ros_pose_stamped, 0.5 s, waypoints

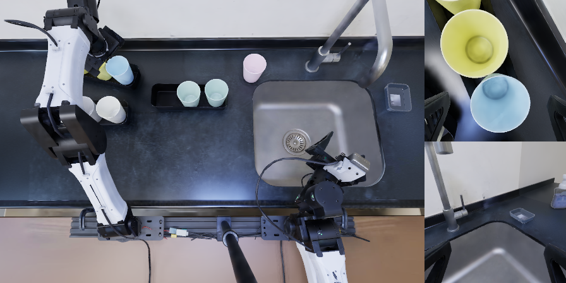R 217 -346 181, 78 -62 -9, -63 -78 -6, 94. L 520 335 127, 28 21 -94, 80 -59 11, 93. Camera 91 -3 763, 24 0 -97, 0 -100 -1
right_pose: {position: {x: 0.2170, y: -0.3456, z: 0.1807}, orientation: {x: 0.688, y: -0.264, z: 0.645, w: 0.204}}
right_gripper: {position: 0.0944}
left_pose: {position: {x: 0.5195, y: 0.3350, z: 0.1267}, orientation: {x: -0.875, y: -0.451, z: -0.176, w: 0.027}}
left_gripper: {position: 0.0934}

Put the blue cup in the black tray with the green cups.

right_pose: {position: {x: 0.2170, y: -0.3455, z: 0.1804}, orientation: {x: 0.688, y: -0.263, z: 0.645, w: 0.204}}
left_pose: {position: {x: 0.5253, y: 0.3246, z: 0.1054}, orientation: {x: -0.874, y: -0.450, z: -0.183, w: 0.022}}
left_gripper: {position: 0.0940}
